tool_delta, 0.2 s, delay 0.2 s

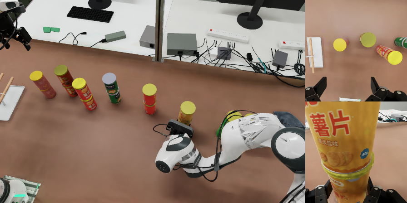R 171 1042 466, 38 48 79, 90 0 -43, 67. L -567 639 630, -1 100 -7, 99 0 -11, 88. Camera 1083, 0 86 50, 100 0 0

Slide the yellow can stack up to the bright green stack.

R516585509469501516460 L500500500
